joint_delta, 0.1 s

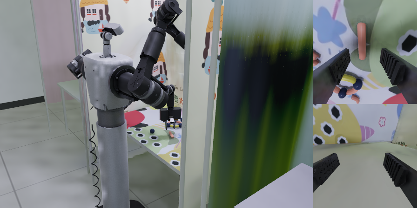R joints 50 108 62 109 -116 -36 29, 432 -433 294, 32 -3 -95, 95 1 32, 80. L joints -122 -112 159 -76 -23 107 37, 431 -28 65, 1 1 -100, -92 39 0, 50. Camera -679 -1377 874, 56 76 -34, 81 -59 0

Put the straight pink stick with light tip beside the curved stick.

L505497496499507500505501
